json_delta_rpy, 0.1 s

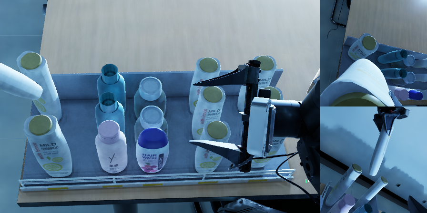R 320 -87 340, 7 100 0, 79 -5 61, 85. L 383 277 383, 64 -24 -73, 8 -92 37, 51. Camera 5 1 872, 52 -4 -85, -1 -100 4

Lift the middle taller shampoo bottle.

{"right": {"rotation": {"roll": 0.5, "pitch": 6.6, "yaw": 0.0}}, "left": {"position": {"x": -4.4, "y": -6.9, "z": 1.4}, "rotation": {"roll": -4.3, "pitch": 0.1, "yaw": -0.7}, "grip": 0.12}}
